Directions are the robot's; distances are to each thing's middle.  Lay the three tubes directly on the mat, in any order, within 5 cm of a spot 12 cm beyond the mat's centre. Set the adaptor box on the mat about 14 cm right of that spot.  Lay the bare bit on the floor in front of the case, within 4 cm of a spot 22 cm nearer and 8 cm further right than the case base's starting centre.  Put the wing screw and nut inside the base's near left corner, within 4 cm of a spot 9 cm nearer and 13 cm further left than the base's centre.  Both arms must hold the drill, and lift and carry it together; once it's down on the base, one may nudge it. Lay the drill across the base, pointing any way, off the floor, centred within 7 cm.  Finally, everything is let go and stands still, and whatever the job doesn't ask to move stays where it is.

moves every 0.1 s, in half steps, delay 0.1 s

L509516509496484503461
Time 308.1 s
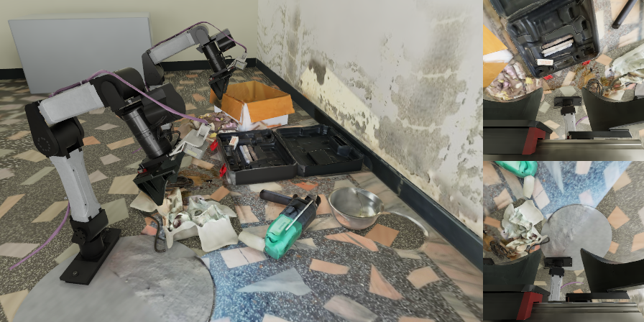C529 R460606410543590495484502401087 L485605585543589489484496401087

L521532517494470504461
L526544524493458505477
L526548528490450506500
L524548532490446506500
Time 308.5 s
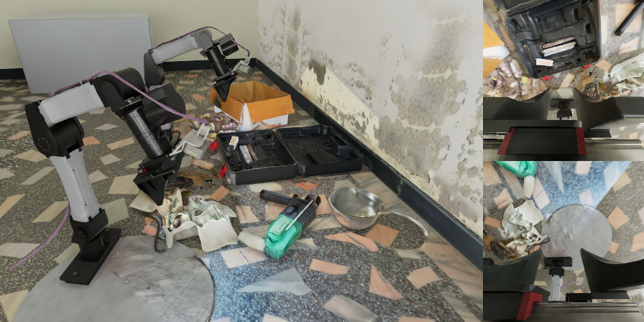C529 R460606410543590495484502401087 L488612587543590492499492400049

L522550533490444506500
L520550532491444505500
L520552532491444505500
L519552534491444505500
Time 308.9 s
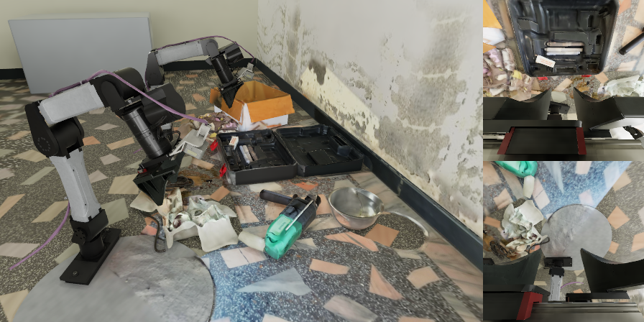C529 R460606410543590495484502401087 L492620591541591499525488404049

L516554535494442504500
L515554537494442504500
L513554537495442502500
L512554539493442501500
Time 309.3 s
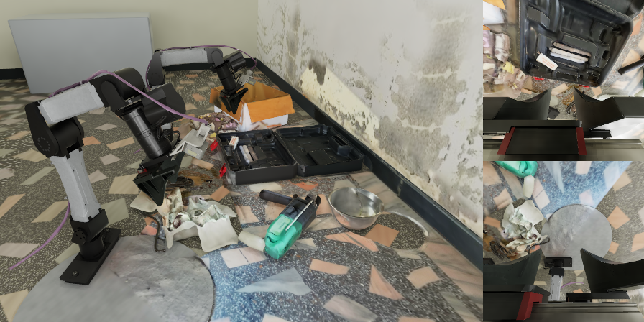C529 R460606410543590495484502401087 L494629595539592506547486413049

L508556538493442501500
L506556538494442499500
L504556538496442500500
L500556540496442498500
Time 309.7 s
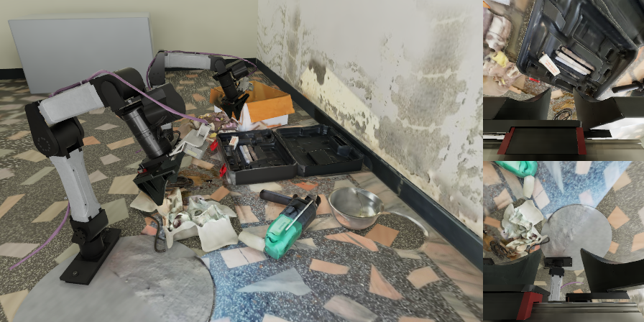C529 R460606410543590495484502401087 L495639601536592513570482431049

L502556541496442498500
L499554539496444498500
L496546536498450499500
L496538531499458497500
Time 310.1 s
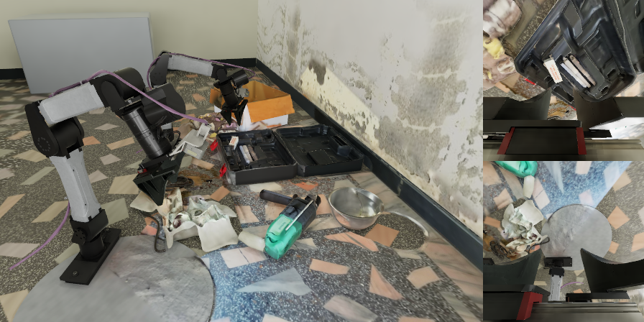C529 R460606410543590495484502401087 L495648605532592520585480452049

L497522523501470498500
L498518521501474498500
L499518520501478498500
L497520521503478499500
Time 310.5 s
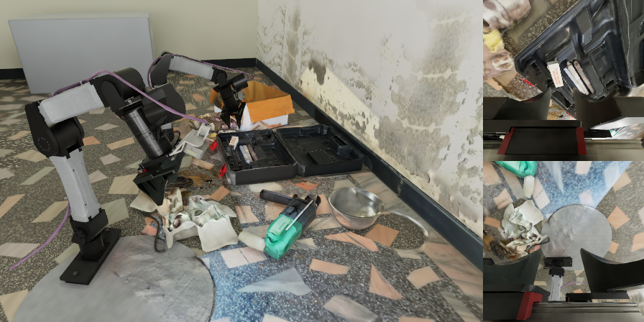C529 R460606410543590495484502401087 L495652608531592523590479463049

L495520520503478499500
L497518521503480499500
L497518521503480499500
L497514519503482499500
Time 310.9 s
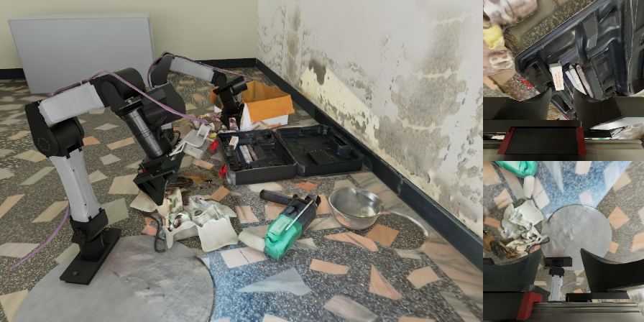C529 R460606410543590495484502401087 L494654609530592525593478469049

L497510514502486501500
L498506513502490501500
L499504511503492499500
L499504511503494499500
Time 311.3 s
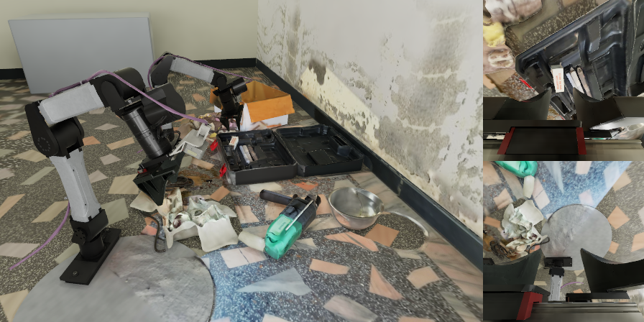C529 R460606410543590495484502401087 L494655610529592526594478474049

L499502511503494499500
L500500509
L501500507
hold
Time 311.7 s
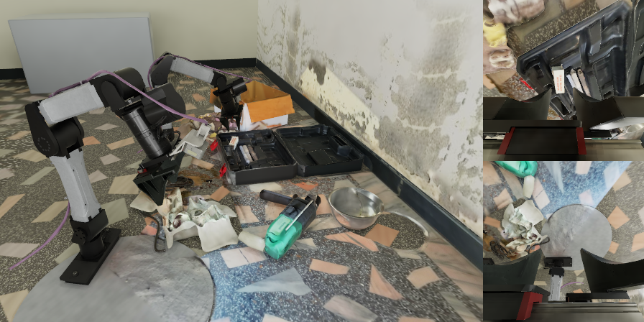C529 R460606410543590495484502401087 L494656611528592527595478476049

hold
hold
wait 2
L501528498497498512500
L499550497495496520500
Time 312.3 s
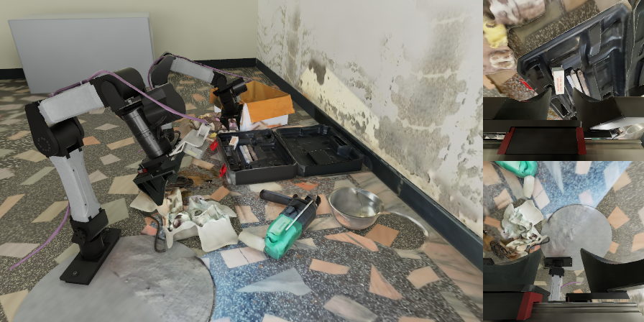C529 R460606410543590495484502401087 L494656611528592528595479476049

L502560496494496522500
L504538497495496515500
L507524499497498510500
L509516500496500507500
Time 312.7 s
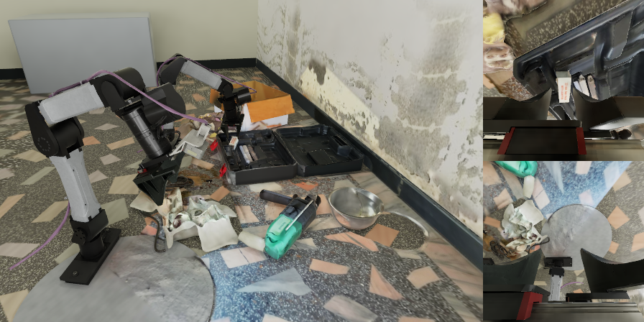C529 R460606410543590495484502401087 L492667611515596525597490479049

L512510499497500505500
L515504501498500504500
L518500500
L516502499500502500500
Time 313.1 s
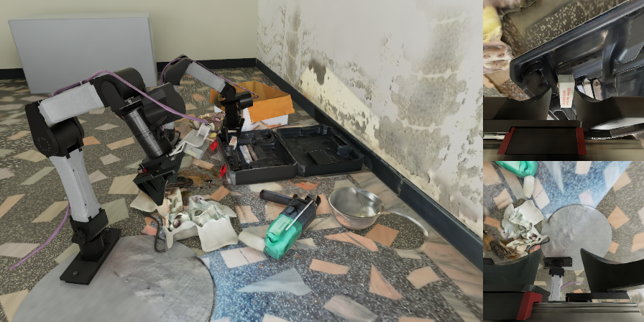C529 R460606410543590495484502401087 L492671611509597523598495480048

L516506499499502502500
L515512501498502504500
L513516500498500504500
L513516500
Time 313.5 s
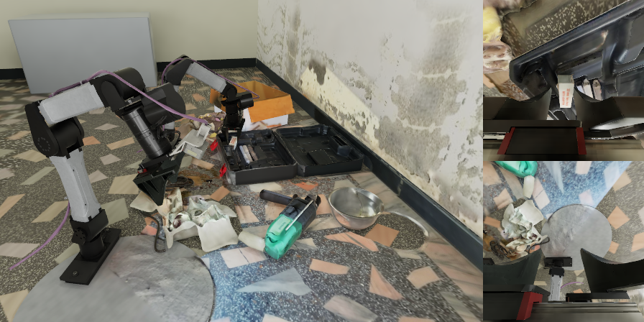C529 R460606410543590495484502401087 L492671611508597523598496480048

L512514499
L512514499
L511514496
L511514496
L512514499
L512514499
L510514498
L511514496
L511514496
L511514496
L510514498
L510514498
L510506498499502502492
L512498499499502502492
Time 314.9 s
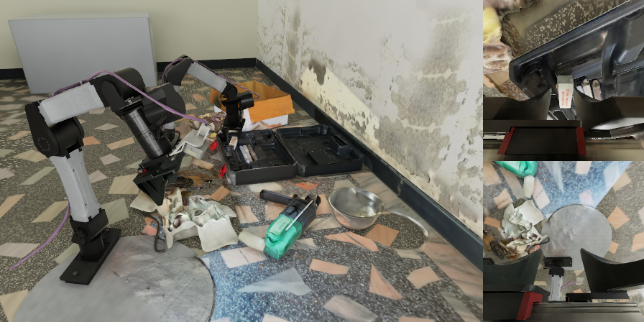C529 R460606410543590495484502401087 L492671611508597523598497480046

L513498497499502502488
L517498497498502499493
L519498498497502496495
L515498496
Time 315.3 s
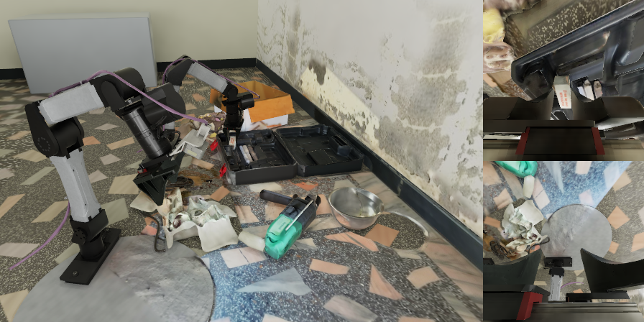C529 R460606410543590495484502401087 L491671611506597523598499480036

L516498495
L516498495
L513504495
L511510496
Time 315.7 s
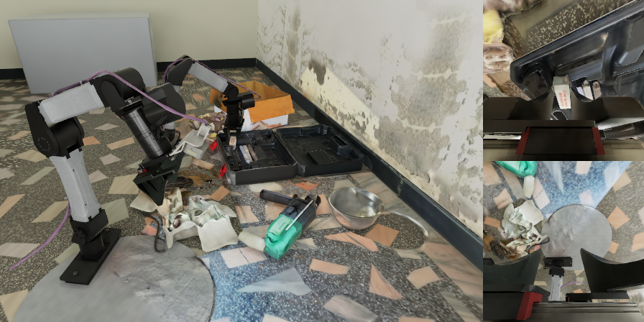C529 R460606410543590495484502401087 L492671611507597523598498480036

L506512496
L506514496
L505514494
L495506491
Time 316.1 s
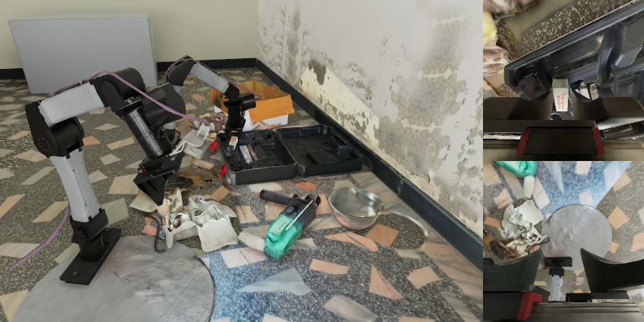C529 R460606410543590495484502401087 L494673612507597523598498480036

L496498494
L495496496
L494496495
L494496495
L495498496
L495498497
L495498497
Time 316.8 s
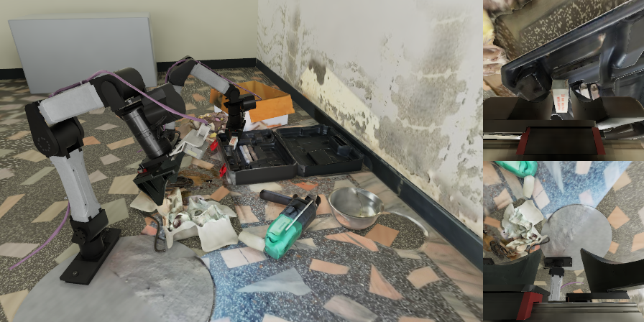C529 R460606410543590495484502401087 L494674611507597522598497480036

L495496497
L496496498
L496496500
L496496500
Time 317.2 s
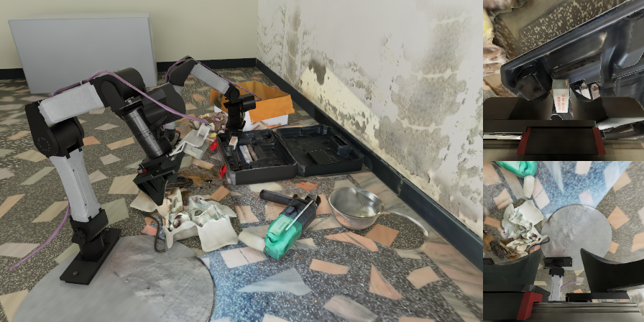C529 R460606410543590495484502401087 L494674611508597522598497480035

L498496499
hold
hold
hold
L500498500502500501465
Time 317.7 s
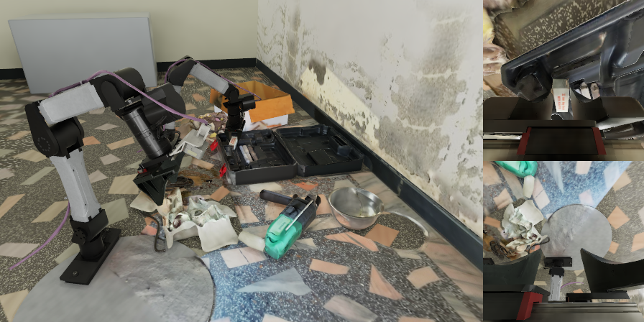C529 R460606410543590495484502401087 L494673611508597522598497480035

L500498500502500501465
L502498501500500500472
L502498501500500500472
L502498501500500500472
R522510520495494497500 L504486502503500495490
R542522536492490494500 L504472502504500491490
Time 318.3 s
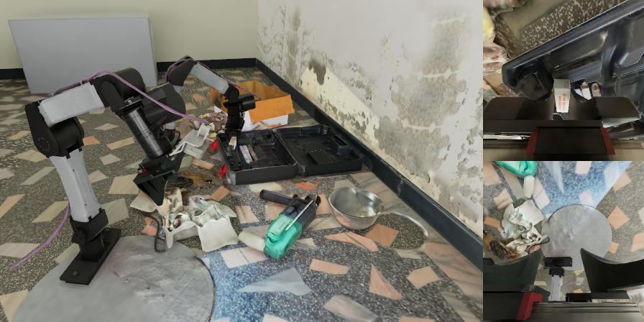C529 R461607411543590495486501401087 L493673611508597522598497480029

R554528549490488493500 L504462502504500487490
R545528553488490492500 L504444497506500483490
R544526555488492492500 L503432495506502478490
R539524557489494490500 L504424491508502475490
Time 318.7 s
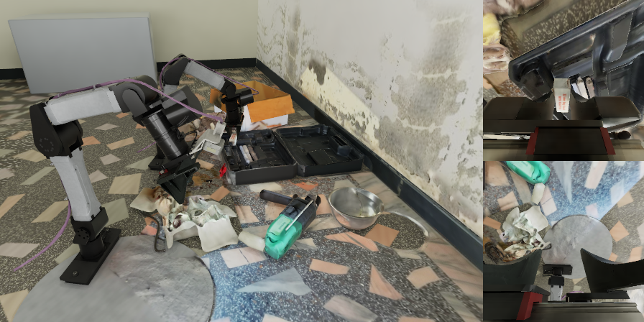C529 R471613421548588496497497400087 L494664611517595525597488479029

R536520558488496488500 L511446463503512484490
R531522560490496488500 L518474435499520497490
R527520562491496487500 L524496418496524505490
R523516562492496485500 L532494417496524505490
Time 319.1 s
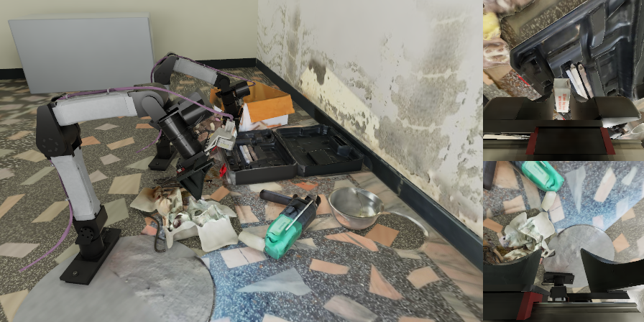C529 R478618433553585496505492400087 L494658602523594524594484469029

R518516567495496484500 L540490419495522502490
R516512568495498484500 L540490415495522502490
R509510567495498482500 L534492412493522501490
R507508568498498481500 L528492411492522503490
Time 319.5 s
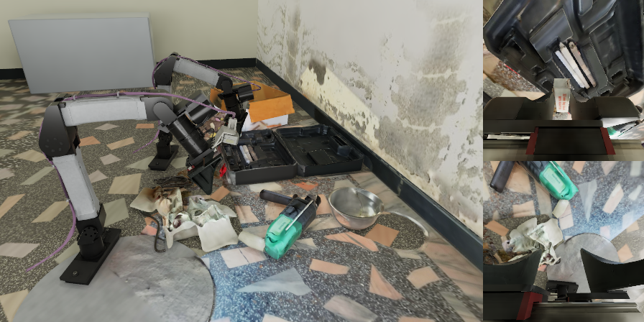C529 R481623447559581498512489401087 L497656588524595519589486456029

R502510568498498481500 L526492410494522504490
R498506568501498480469 L523492409494522504490
R492504570501498480469 L516494408494522504490
R491504569501498480482 L512494408494522504490
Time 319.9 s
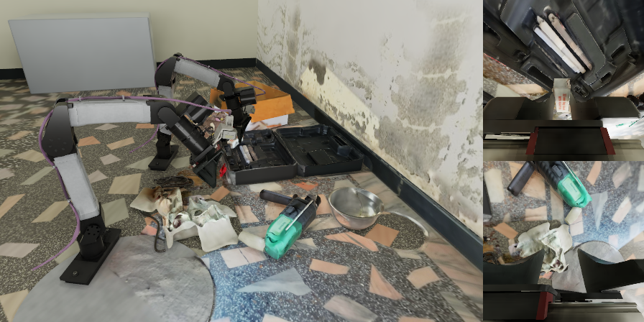C529 R482628459564577502517488402065 L498655576524596514582488445029

R488504570503498479500 L507494408494520504490
R483504567505498480500 L506494407493520505490
R479502565505498480500 L501494407495520506490
R475500564508498479500 L497494407495522506490
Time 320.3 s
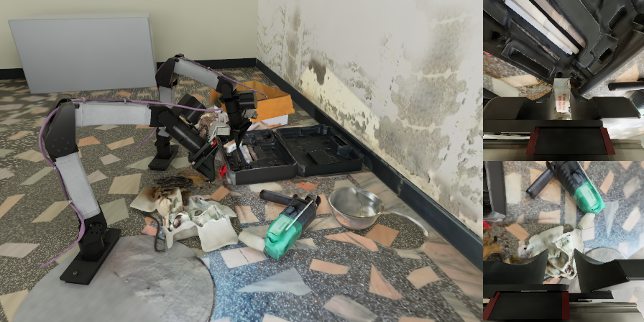C529 R479632475570570508523487404056 L496653560521597509573490433029

R473500565510498480500 L492494407496522505490
R469500563509498482500 L489494408496522505490
R466500561511498483500 L485496408495520506490
R462500559511498481500 L480498410496520507490
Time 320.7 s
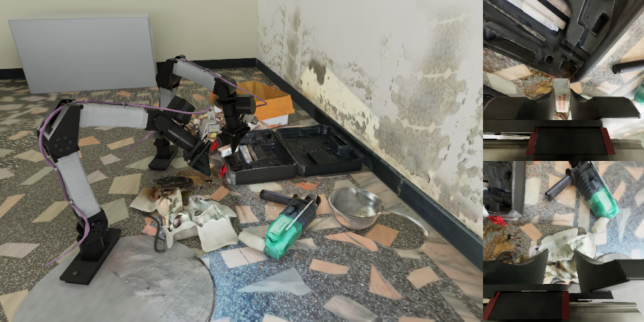C529 R473636488575564516529489405056 L491652546519598506563492422029

R458500558513498482500 L475498410496520507490
R454498553515498483500 L470496412496520507490
R452496552517498484500 L467496413496520507490
R451496550517498484500 L466498414496520507490
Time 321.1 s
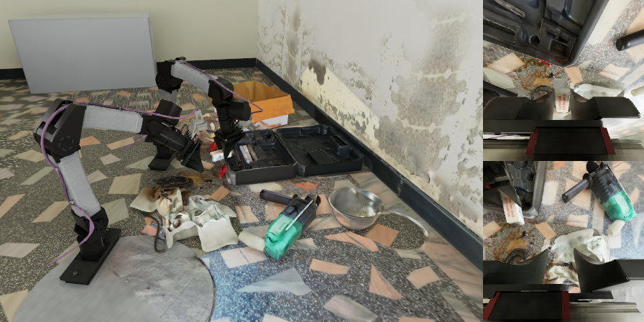C529 R465639499578558525535492407056 L484651534516599504551495414029

R448496548516498486500 L461498416496520507490
R443496543518498486500 L456500418498520508490
R441496542520498487500 L453498419499520506490
R485500531516502490500 L474502440497512505490
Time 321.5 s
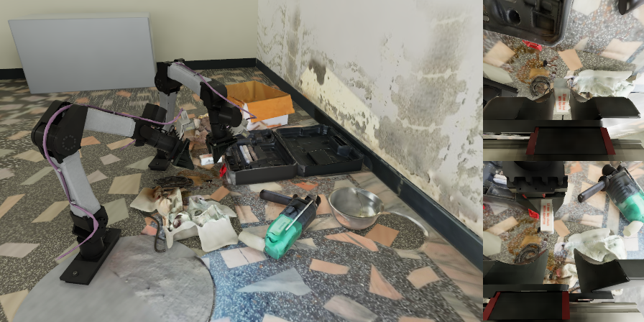C529 R455642509579551534542497409056 L475649522513599503539498408029

R524504519511506492500 L493504465
R544510510505508494500 L505506480
R541522502496506498500 L510506485
R534520503 L509506487
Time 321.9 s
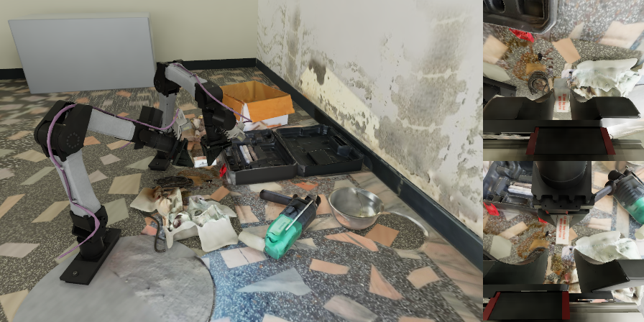C529 R457644513581547536540501408056 L472649519512599502536497407029

R530510508 L511506487
R528504511 L508504488
R525500512 L504502491
R524496514 L502500496
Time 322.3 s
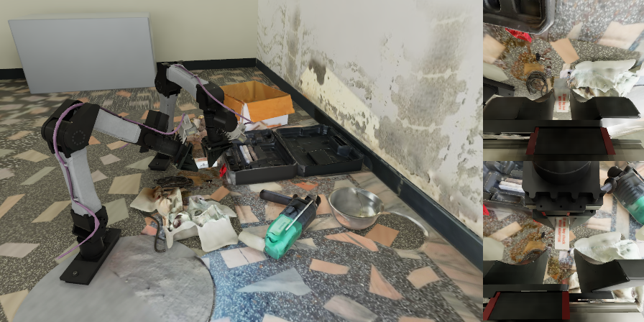C529 R461647513581548534540499408056 L473650518511599501537497407029

R522490515
R523488516
R527486518506500496500
R525484517506502496500
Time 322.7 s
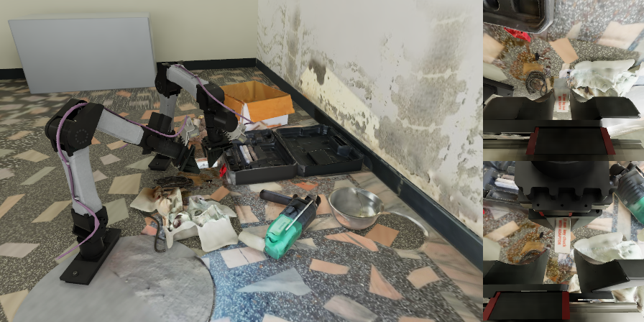C529 R462649513580549534540499408056 L473650517511599501537497407029

R521480517506500496500
R516476517506500496500
R517476515506500496500
R515476514506500496500
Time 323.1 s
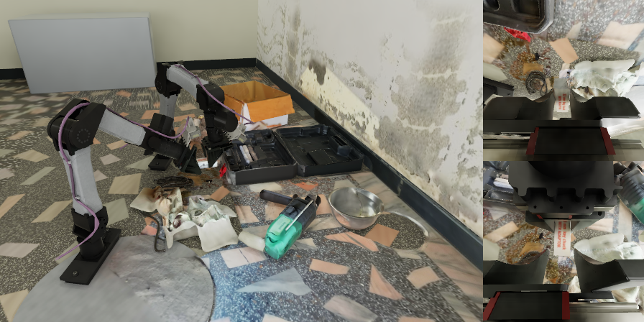C529 R463650514580549534540499408056 L473650517511599501537497407029

R515476514504502495500
R513480511504502495500
R506490505
R504498500
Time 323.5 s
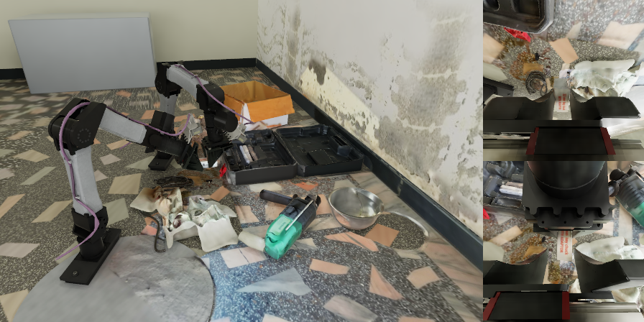C529 R464647516581547535540500408056 L473650517511599501537497407029

hold
hold
hold
R501496498
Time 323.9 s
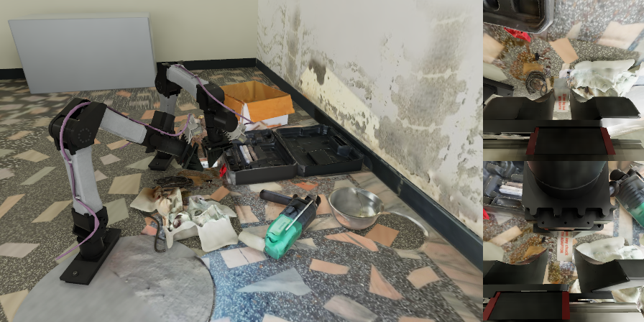C529 R464647516581547535540500408056 L473650517511599501537497407029

hold
hold
hold
hold
R504498493
